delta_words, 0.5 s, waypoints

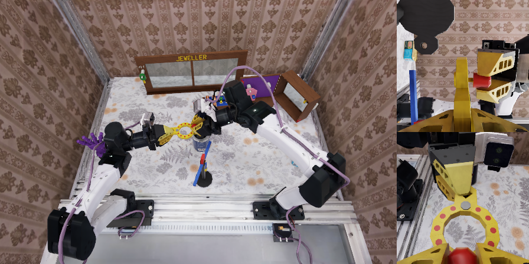R -39 639 397, -90 44 -3, -4 -1 100, 18. L -129 669 392, 97 0 26, -1 -100 3, 10. Camera 947, -3 86 50, 100 4 0

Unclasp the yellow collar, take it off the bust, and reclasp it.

R right 8 down 30 away 2 tipnear 4 cw 3 tipright 6 close 18 L right 2 up 26 near 7 tipaway 8 cw 2 tipright 2 close 10
